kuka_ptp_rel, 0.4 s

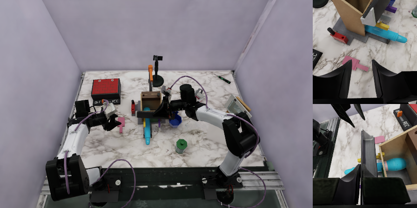R joints 28 100 60 16 -61 -7, 307 29 174, -2 98 -19, 97 -3 -26, 3. L joints 10 70 44 -27 60 53, 286 227 151, 44 -79 -42, -88 -47 -5, 41. Camera -158 45 954, 56 -2 -83, -2 -100 2

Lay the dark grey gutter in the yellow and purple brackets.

R: PTP_REL {A1 -0.16, A2 1.51, A3 -2.02, A4 2.34, A5 0.21, A6 0.21}
R: GRIP(0.0)
L: PTP_REL {A1 -4.32, A2 1.13, A3 -0.87, A4 5.20, A5 -0.69, A6 -4.46}
L: GRIP(41.9)
